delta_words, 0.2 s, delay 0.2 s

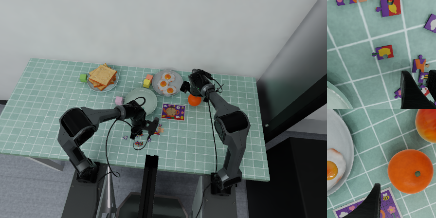R 180 878 543, 12 97 22, 88 0 -48, 99. L -102 948 371, 0 100 0, -36 0 -93, 23. Camera 979, 2 89 46, 100 -2 0

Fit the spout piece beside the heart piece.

R right 0 tipaway 0 open 1 L left 1 down 4 near 2 cw 1 open 1
